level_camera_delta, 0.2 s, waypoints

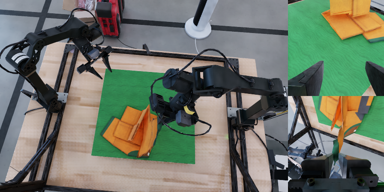R 70 656 152, -51 75 -42, 85 51 -12, 12. L -164 783 402, 57 51 -64, -73 -3 -68, 49. Camera 971, 1 94 35, 100 -1 0

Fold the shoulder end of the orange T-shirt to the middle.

R500500500500500500488 L500500500500500500499
